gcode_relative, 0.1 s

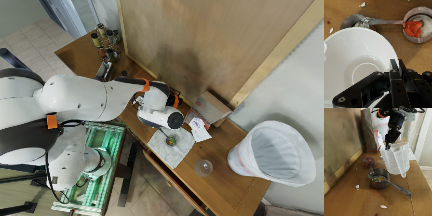R 308 340 102, -27 50 -82, 94 -5 -34, 6. Camera 381 -52 909, -6 45 -89, 99 15 1

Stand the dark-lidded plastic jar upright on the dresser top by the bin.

G91 G1 X0.1 Y-0.2 Z1.6 A0.1 B0.0 C0.4 S0.1
